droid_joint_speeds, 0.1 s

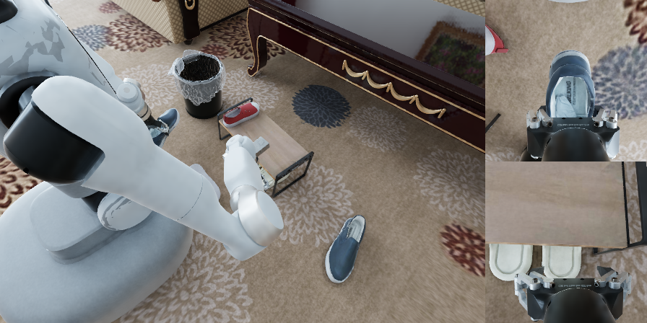R joints -23 60 -45 79 100 -24 55, 438 -172 62, 25 -7 -97, -6 -100 6, 100. L joints 30 -25 56 -116 61 23 61, 263 275 128, 26 16 -95, -60 80 -2, 76. Camera 11 -527 1003, 39 42 -82, 74 -68 1

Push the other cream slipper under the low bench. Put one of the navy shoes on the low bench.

[0.09, -0.13, 0.02, 0.25, 0.25, -0.31, 0.40, 0.00, 0.05, -0.17, -0.27, -0.08, 0.15, -0.24, 0.21, 0.64]
